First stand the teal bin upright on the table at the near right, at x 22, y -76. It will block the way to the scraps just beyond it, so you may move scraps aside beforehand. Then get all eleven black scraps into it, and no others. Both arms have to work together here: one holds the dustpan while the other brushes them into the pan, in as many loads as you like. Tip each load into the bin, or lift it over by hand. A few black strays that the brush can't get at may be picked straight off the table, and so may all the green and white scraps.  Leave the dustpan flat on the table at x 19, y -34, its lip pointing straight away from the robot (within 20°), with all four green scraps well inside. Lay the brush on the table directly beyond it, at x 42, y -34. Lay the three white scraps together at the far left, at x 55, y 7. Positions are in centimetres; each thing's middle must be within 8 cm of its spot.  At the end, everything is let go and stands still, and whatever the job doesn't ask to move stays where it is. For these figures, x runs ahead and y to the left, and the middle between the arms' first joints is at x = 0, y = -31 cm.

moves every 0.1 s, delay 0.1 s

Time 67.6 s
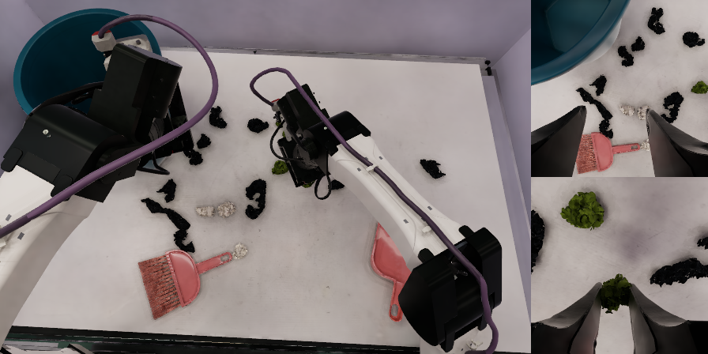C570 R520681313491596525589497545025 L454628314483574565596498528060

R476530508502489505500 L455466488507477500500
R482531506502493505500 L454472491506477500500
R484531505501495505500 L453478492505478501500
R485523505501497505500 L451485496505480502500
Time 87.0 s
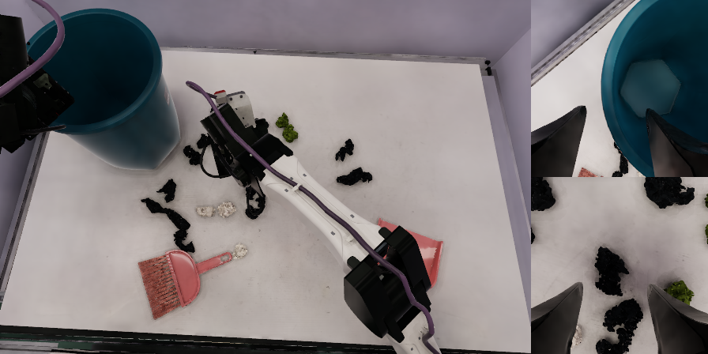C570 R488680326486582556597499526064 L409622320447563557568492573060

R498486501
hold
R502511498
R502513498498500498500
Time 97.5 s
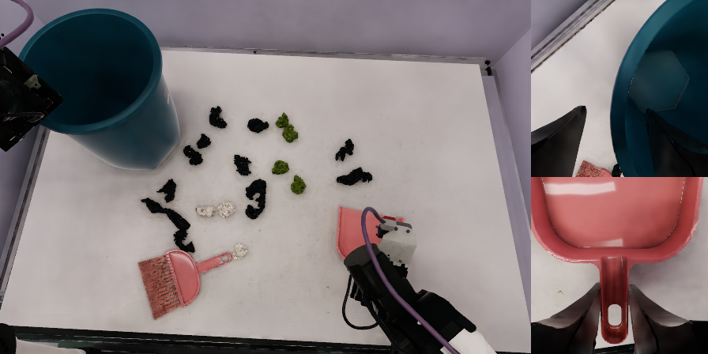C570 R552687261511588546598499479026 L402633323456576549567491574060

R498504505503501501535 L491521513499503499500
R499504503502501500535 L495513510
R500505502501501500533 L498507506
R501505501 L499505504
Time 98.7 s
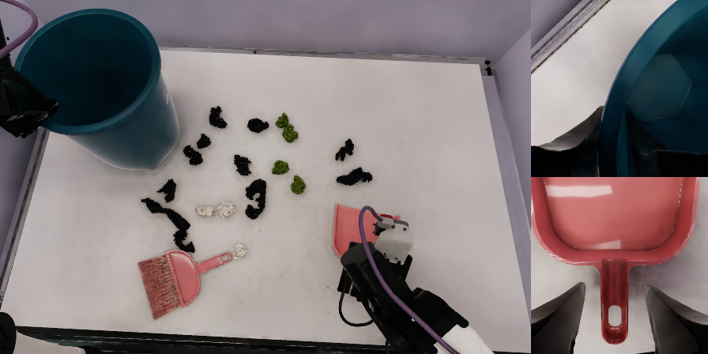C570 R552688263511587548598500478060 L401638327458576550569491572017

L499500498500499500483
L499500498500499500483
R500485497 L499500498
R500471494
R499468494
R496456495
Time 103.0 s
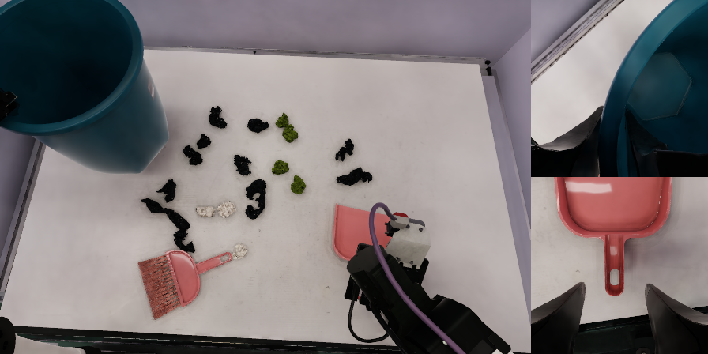C570 R551671259511587548598500478060 L402616316457575550568491573017

L499508504
L499506502
L500502500
hold
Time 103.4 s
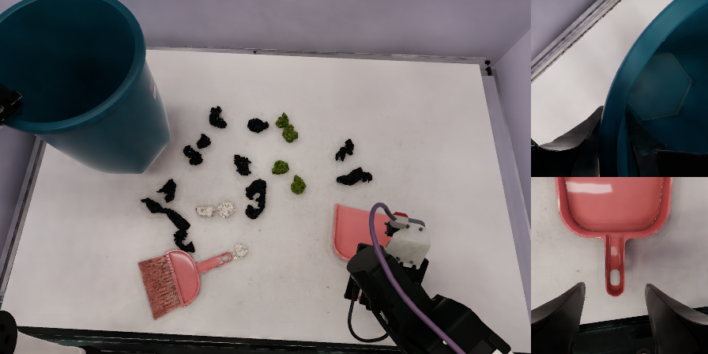C570 R551671260511587548598500478060 L402618317457576548568492573017

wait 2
R493487497500493501500
R485475494500486502500
R484472493500485502500
R480464491500481503500 L512499496500507500490
R481464486498478502500 L525498494499514500490
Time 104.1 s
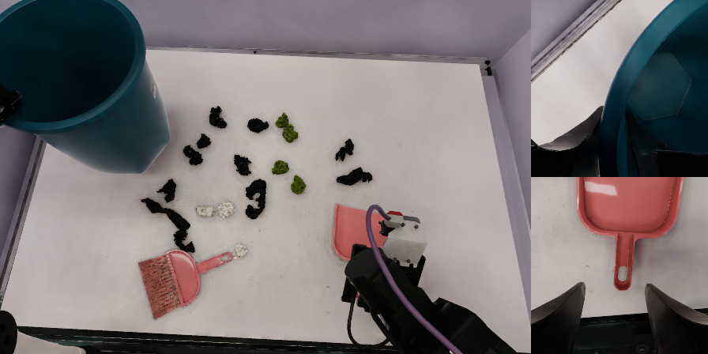C570 R547665260504585552599502488060 L402618317457576548568492573017

R484471485497481501500 L526498494499514499490
R483469485497479502500 L532491489500519500490
R482467483497477502500 L534486487501521499490
R485472485497480501500 L526486485501517501490
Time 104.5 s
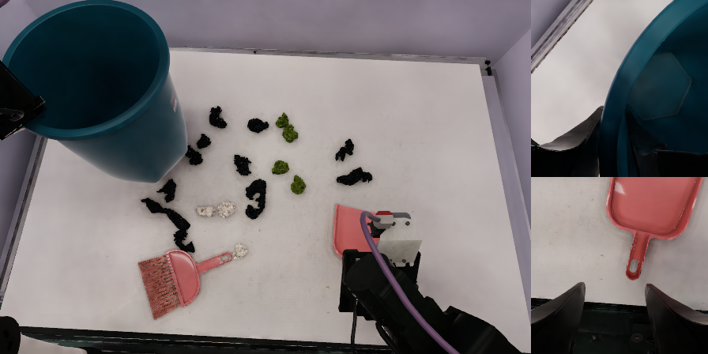C570 R541655258494585553600504506060 L411620317466579551577493563017

R481468484498478502500 L530486485501519500490
R481468483498476501500 L534490485500521500490
R484474484497479501500 L527494487499518501490
R482471485498478501500 L531493487499520500490
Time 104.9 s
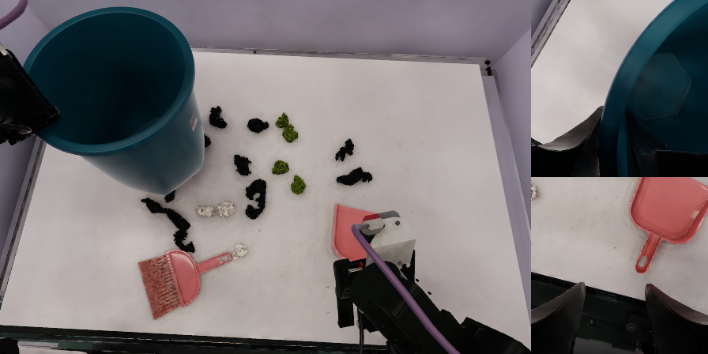C570 R536644256481583553597507525060 L420618314475579556587492549017

R481471484498476500500 L533492486500522500490
R483476485498479500500 L526493487500518500490
R481472485500477501500 L531492485500520500490
R481471484500476501500 L534491485501522500490
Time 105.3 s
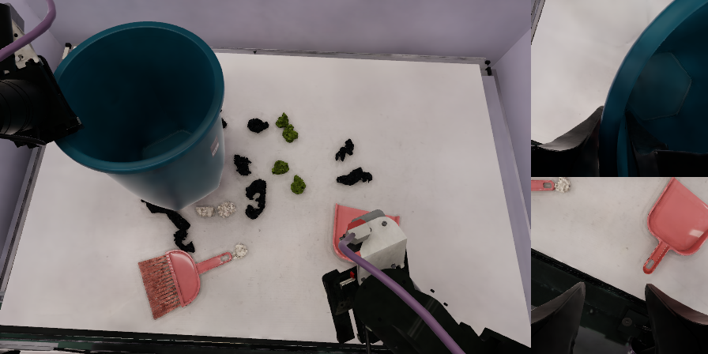C570 R531636254471581551591507541060 L428618312485579559593492535017

R483476486499479501500 L527492486500519500490
R480471486501478502500 L532492485500521500490
R480471485501476501500 L534492484500522500490
R483476486500479501500 L526492486501518500490
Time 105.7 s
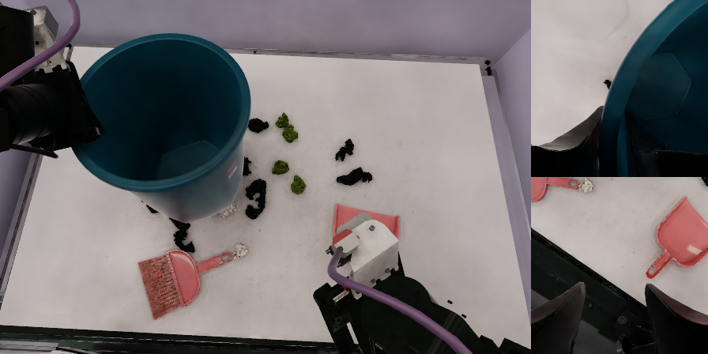C570 R526627252461579547582506557060 L437617310494580560598493519017

R481472486502478502500 L531491484501521499490
R481471484502476501500 L533490483501523499490
R483475485502479501500 L526491485501519500490
R480471485503477502500 L532491484501522499490
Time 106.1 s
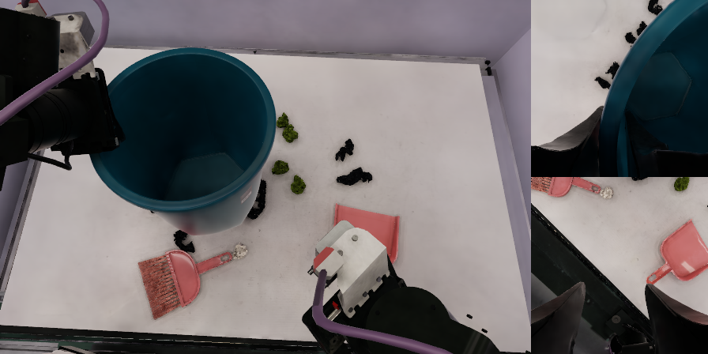C570 R520617250451575544570505571060 L447617308505580560600493501017

R481472484503476502500 L535490484502523499490
R483476486502480502500 L527490486502519499490
R480472485503478503500 L532488485503522499490
R480471484504476503500 L535487485503524498490
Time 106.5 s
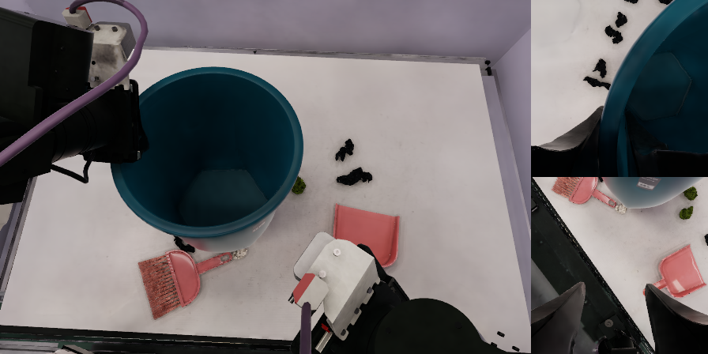C570 R516610249443572540559501581060 L456617305515580558599493485017

R483476485503479502500 L527487488503519498490
R481473485505477503500 L533487487503522497490
R481473483505476503500 L535489487503523498490
R483477485504479503500 L528491490502520498490
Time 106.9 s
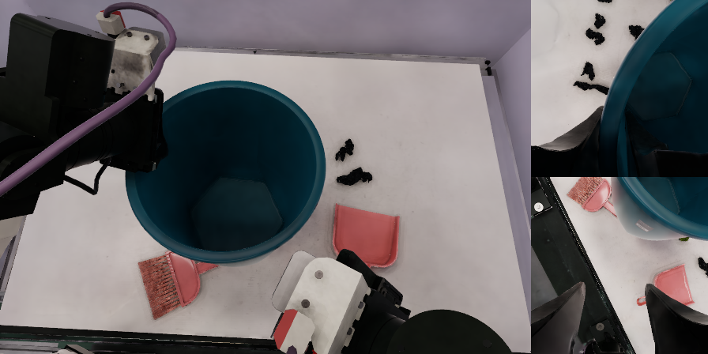C570 R510601247435568534544497590060 L464615302525579556595493469017

R482476484504479503500 L531493490502521498490
R485480484504480502500 L529495492501519498490
R484478484504480503500 L529498493501519499490
R487485486502483502500 L525500494500516499490
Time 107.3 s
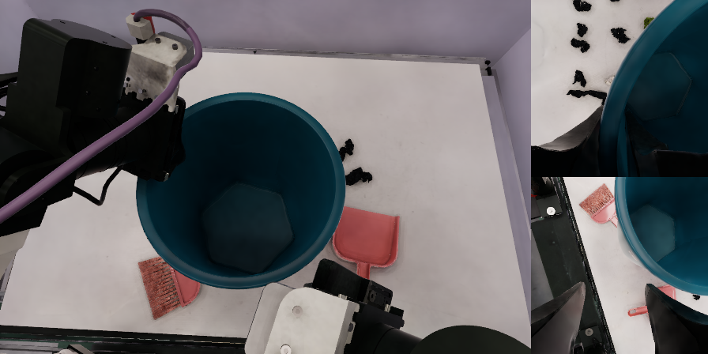C570 R505593245428563528530492595060 L471613300534577554589493454017

R493493488500487500500 L522500494499515499490
R495498489499490500500 L519498495500514499490
R497500490498492500500 L519497495500513499490
R497500490498493500500 L518499493499513499490
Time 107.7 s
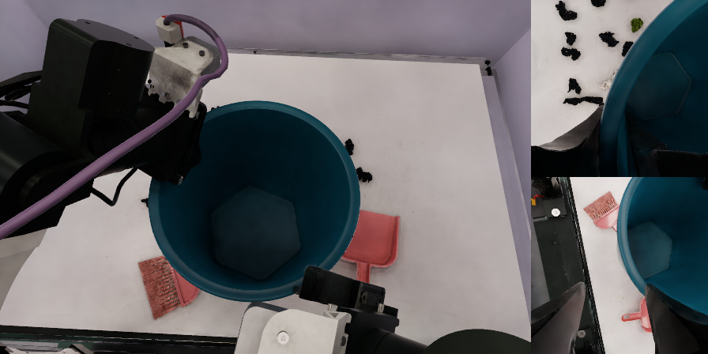C570 R504591245427563525524490596060 L476612299539576552584494446017

R496500491498494501500 L517500492499512499490
R496499491498494501500 L515501492498512499490
R496499493498495501500 L514501492498511499490
R497499495499497501500 L514501493498511499490
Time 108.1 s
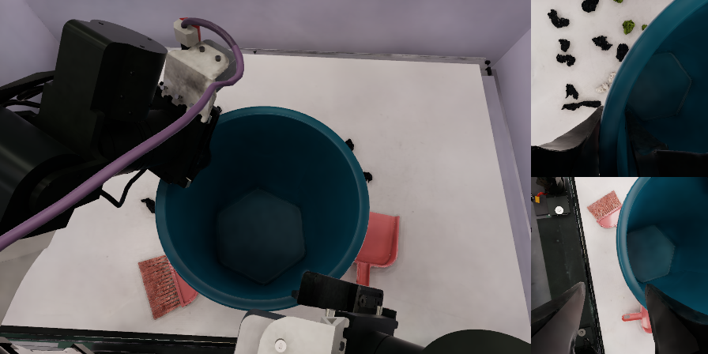C570 R504591243426563522521491597060 L480612298542576550580494441017

R498499497 L511501493498509499490
L508502493498508499490
L506502493498506499490
L505501494498506499490
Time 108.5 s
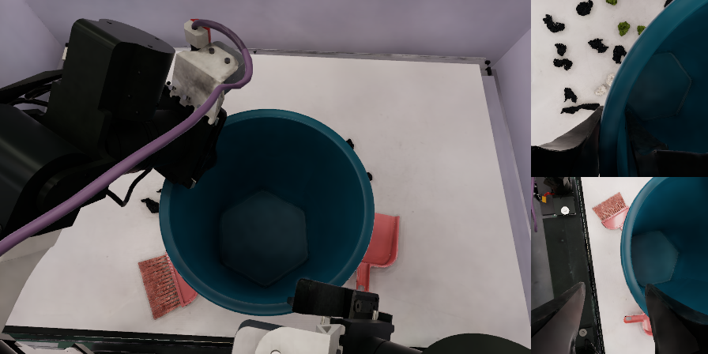C570 R503591242425563520519491598060 L481612298544576549579494439017

L505501494498506499490
L505501494498506499490
L504501494498505499490
L503502495498503500490
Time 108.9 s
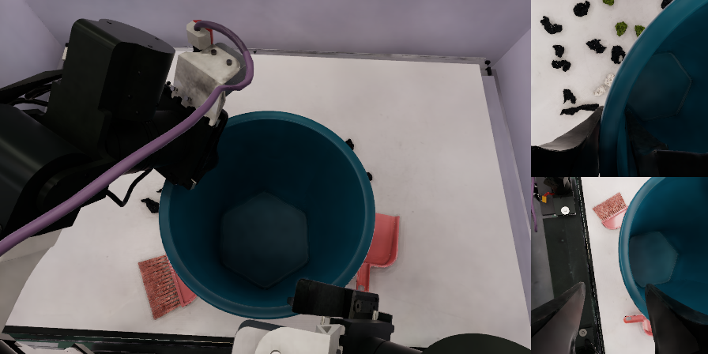C570 R503591242425563520519491598060 L482612297546575547577493436017

L501502496
L500502497
L499502498
L499501499
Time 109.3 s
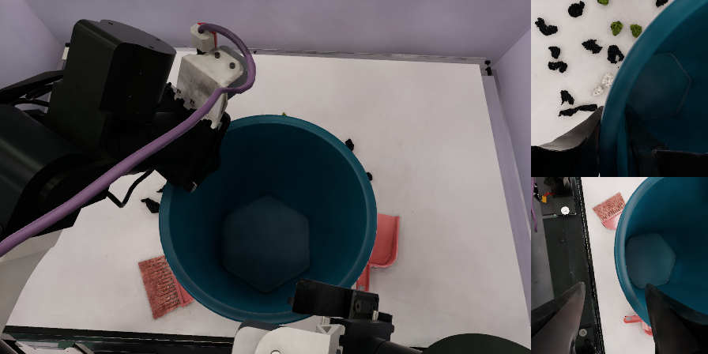C570 R503591242425563520519491598060 L483612297547576545575492435017

hold
hold
hold
hold
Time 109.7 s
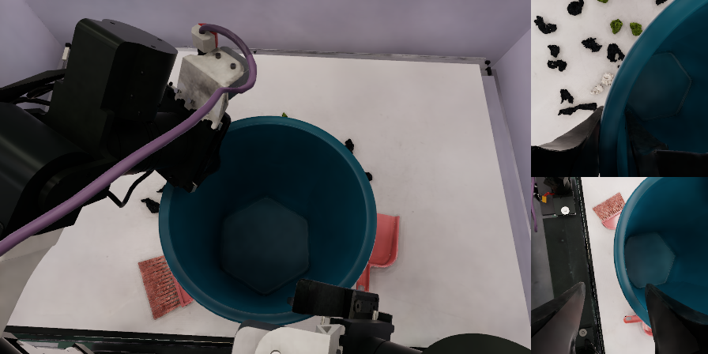C570 R503591242425563520519491598060 L483612296547576545575492435017

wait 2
R495511503499500494500
R491522505498501488500
R486532507497501485500
R486541508497502483500
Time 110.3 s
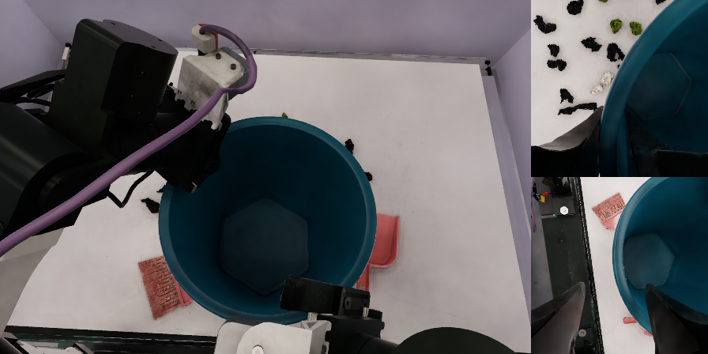C570 R500594243428567519518491598060 L483612296547576545575492435017

R489540507498502486500
R490536506498502489500
R491526505499501493500
R488519506500501497500
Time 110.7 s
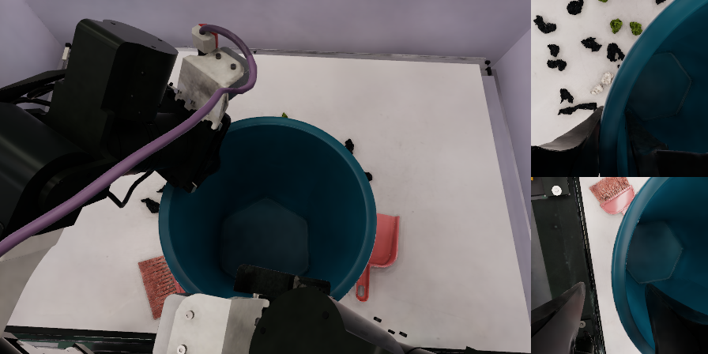C570 R497604245438576518518492598060 L483612296547576545575492435017

R487517505
R487518505
R489515504
R492510503
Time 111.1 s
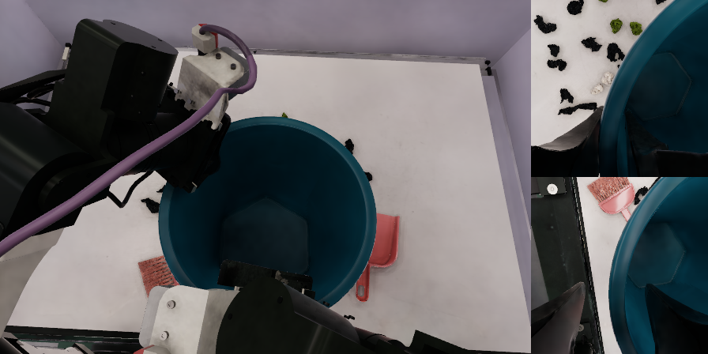C570 R493609246439577518517491598060 L483612296547576545576492435017

R494508503
R494508502
R495510502
R494511502
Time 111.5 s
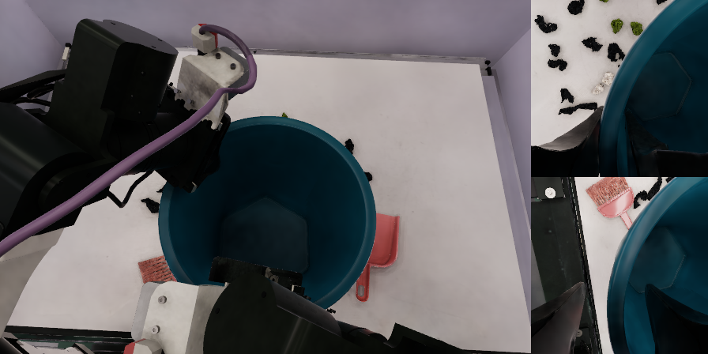C570 R491610247438576518517491598060 L483612296546576545576492435017

R495511502
R497508501
R499506501
R500505500499502499460
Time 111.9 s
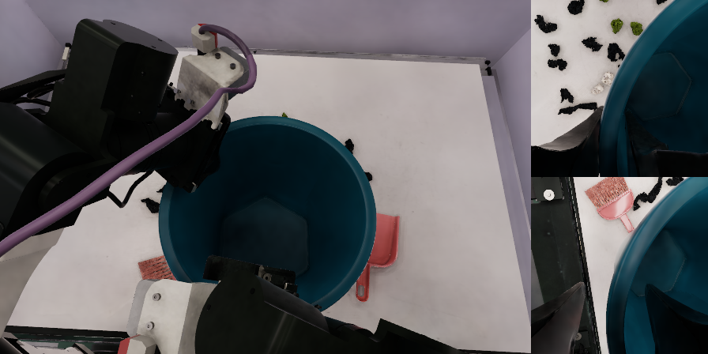C570 R490612247438576518517491598060 L483612296546576545576492435017

R501506500499502499460
R501506500499502499460
R501505499499501499478
R502501498499500500483
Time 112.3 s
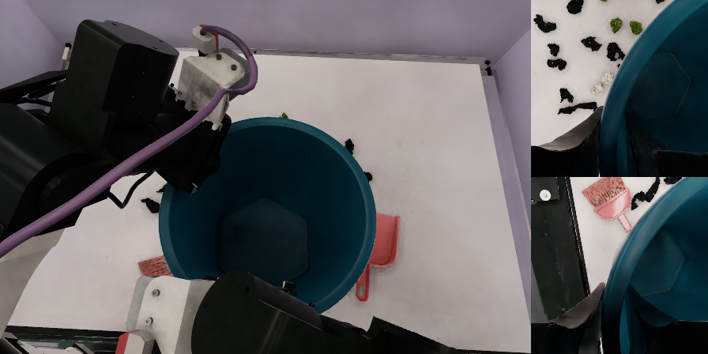C570 R490613248439577520519490598018 L483612296546577545576492435017

R502501498499500500483
R502500498499500500483
R502500498 L500500501500500499540
R502500498 L500500501500500499540
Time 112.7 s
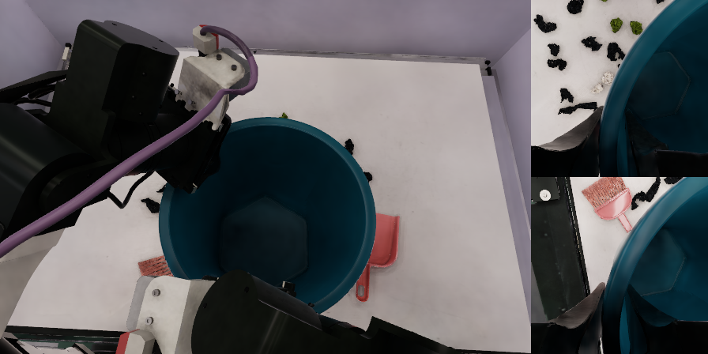C570 R490613248439577519519490598018 L483612296547576545576492435020

R502499498 L499500501500500500539
R500494502 L496503500500501502506
R497491504504499503490 L495505499499501503500
R497490505504499503490 L495505498499501503500
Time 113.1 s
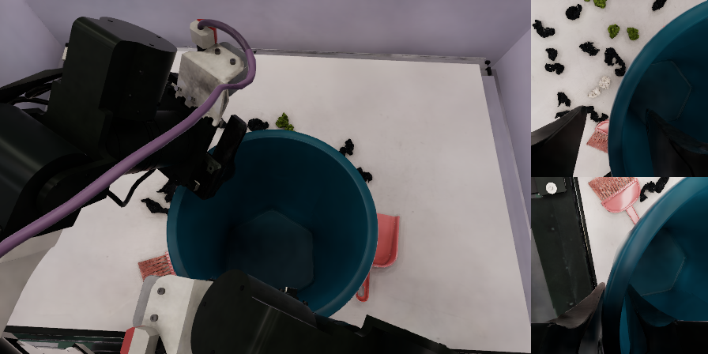C570 R491616246441579516520495598018 L484611297549575546576490435059

R497490505504499503490 L496505498499501503500
R497491505504499503490 L497505498499501503500
R497492504504499503490 L497505498499501503500
R497495504503499502490 L497505498
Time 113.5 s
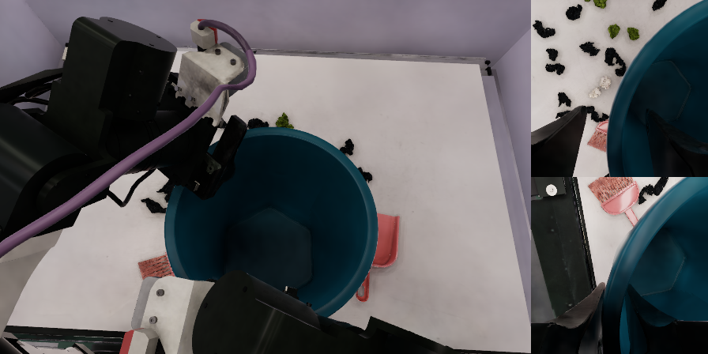C570 R491614246440578516519494598018 L484611297549575546575491435059

R498496504502500502490 L497505498
R498496503 L497504499
R498497503 L498504499
R499498502 L498502500
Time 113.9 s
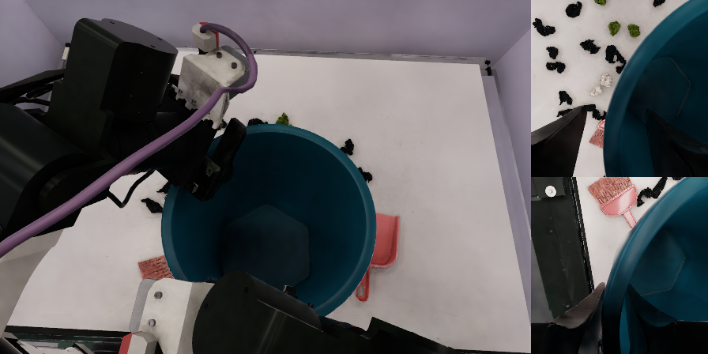C570 R490614247439578517518493598018 L483612296548576545575491434059

R500498502
hold
hold
hold
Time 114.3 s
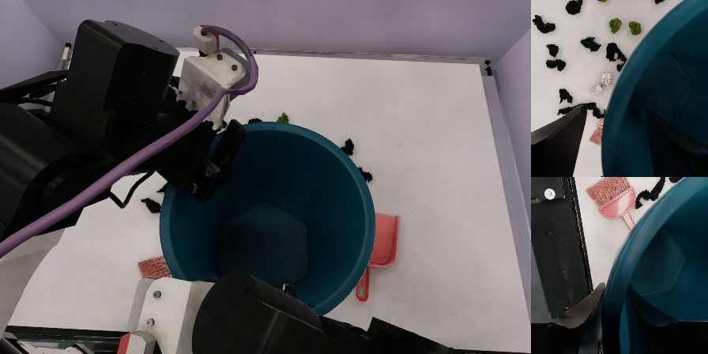C570 R490613247439577518518492598018 L483612296547576544575492435059

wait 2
L494488494
L488478487
L483466484503500497500
L479464485505500495500
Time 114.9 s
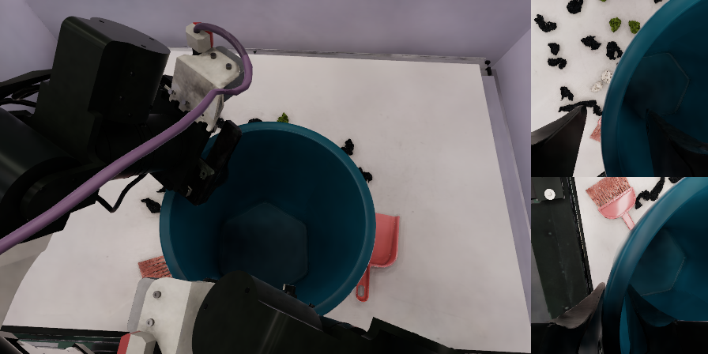C570 R490613247439577518518492598018 L481606294548574547575493434059

R500500500501500500490 L478468489507499493500
R500500500502500500490 L478464490511500490500
R502500500503501499490 L482461491515500487500
R503500501503501499490 L487461493518501486500
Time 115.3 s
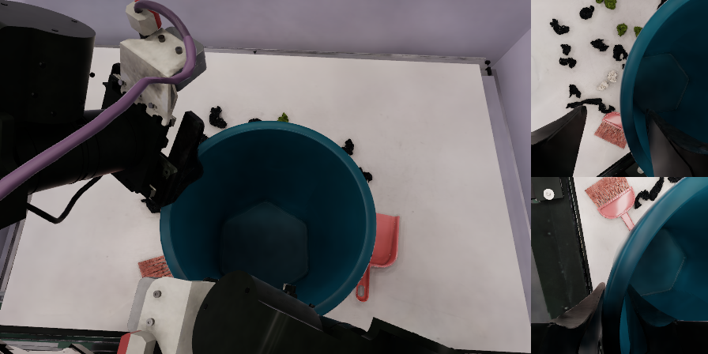C570 R490613248439577519519491598018 L472598292550569553577492437059

R509500502503503500490 L496477497515502489500
R515500502503505500490 L504491502511503492500
R526501505502510500490 L510512504505503497500
R535502509501515499490 L513525504501503500500
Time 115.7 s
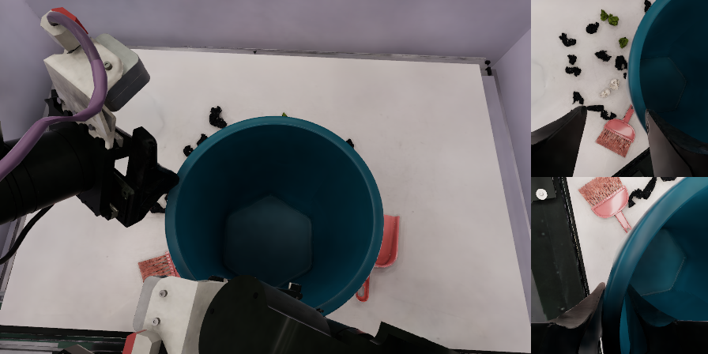C570 R493612248439576523522488597018 L469596289555560558577492436059

R541505513500519499490 L515533502499503502500
R545506517499522498490 L515534499499503504500
R547509518499523497490 L515531498499502504500
R547511517498523497490 L513530498500501504500
